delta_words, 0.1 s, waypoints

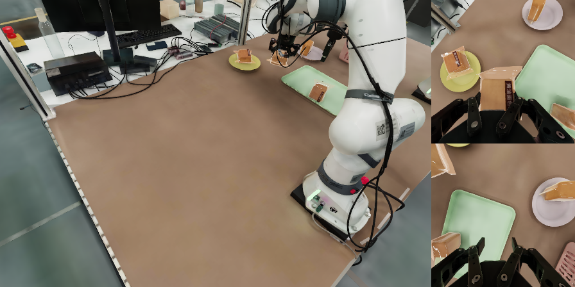R 639 647 1208, 0 100 0, 52 0 86, 70. L 382 641 1163, 4 96 27, 96 4 -27, 71. Camera 766, 6 76 65, 100 -8 0

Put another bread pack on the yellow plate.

R left 1 up 5 near 37 tipaway 0 close 1 L left 26 down 7 away 25 tipnear 1 ccw 3 tipright 3 close 1
